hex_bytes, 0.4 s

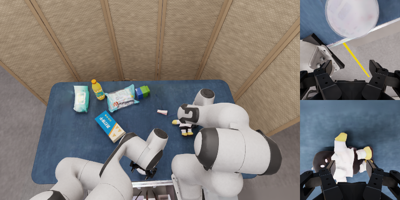R 281 1050 429, -1 100 -4, -6 -4 -100, 58. L -51 1018 110, -31 85 -41, 89 11 -44, 70. Camera 1158, 0 87 49, 100 -1 0

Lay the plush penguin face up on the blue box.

8BD75285888D7FD80B5157FC7FA8068087FF8032D3
